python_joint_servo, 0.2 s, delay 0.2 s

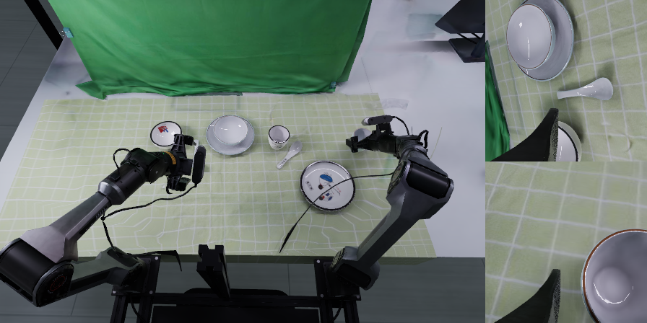R joints -30 115 -69 53 27 -87, 449 -435 59, 62 16 -77, 23 -97 -2, 99. L joints -29 71 -48 3 36 74, 280 147 170, 51 -26 -82, -82 15 -55, 98. Camera -108 4 880, 48 -1 -87, 1 -100 3
right.servo_j([-0.529, 2.012, -1.203, 0.928, 0.463, -1.520])
right.gripper.move(0.099)
left.servo_j([-0.509, 1.236, -0.835, 0.045, 0.626, 1.286])
left.gripper.move(0.098)

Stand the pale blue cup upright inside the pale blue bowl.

right.servo_j([-0.520, 2.008, -1.195, 0.940, 0.438, -1.535])
left.gripper.move(0.099)
